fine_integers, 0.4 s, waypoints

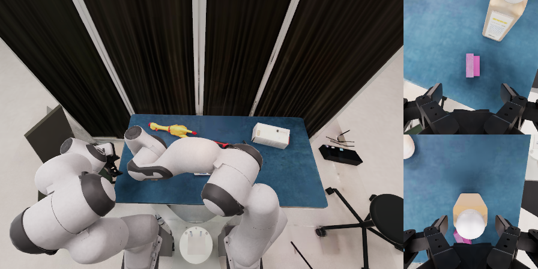R 340 231 166, -1 -1 -100, -100 -1 1, 68. L 346 399 142, 13 -32 -94, -93 -36 -1, 85. Camera -82 -25 1197, 51 -1 -86, 0 -100 2
33979,23063,16553,22215,-22074,-31,6807,34633,39865,14181,24036,-16541,4279,8490

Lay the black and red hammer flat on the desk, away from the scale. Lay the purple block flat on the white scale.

36295,18386,19942,22251,-22201,-73,6819,34635,39874,14198,23994,-16552,4243,8500
